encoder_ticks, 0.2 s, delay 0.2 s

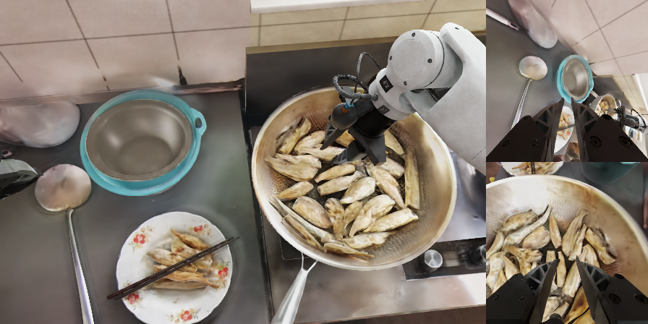R joints -28 -50 25 -69 2 6 83, 475 -145 89, -9 40 -91, 96 28 3, 34. L joints 40 19 -29 -122 -168 28 31, 375 318 234, 51 -37 -78, 46 -64 61, 18. Camera 113 21 801, 44 -1 -90, -2 -100 0
1733,1474,2328,1260,2074,2113,2992,34,2499,2270,1718,663,137,2369,2395,18

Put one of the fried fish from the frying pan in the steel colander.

1814,1430,2202,1400,2086,1908,3021,34,2499,2270,1718,663,137,2369,2395,17
